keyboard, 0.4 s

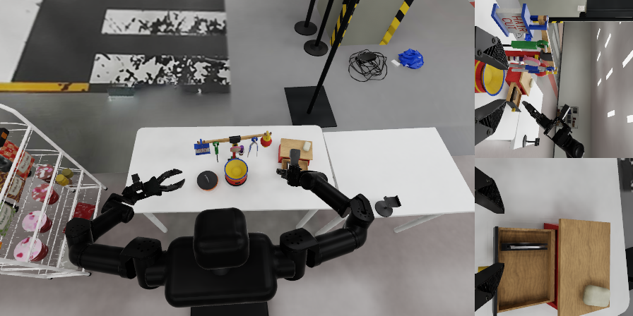R 297 1270 633, 5 83 56, 99 1 -11, 66. L -265 1121 525, 92 0 40, 40 0 -92, 38. Camera 1395, 1 87 49, 100 -1 0

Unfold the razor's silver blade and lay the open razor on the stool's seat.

R> d12 f4 s1 k3 L> z2
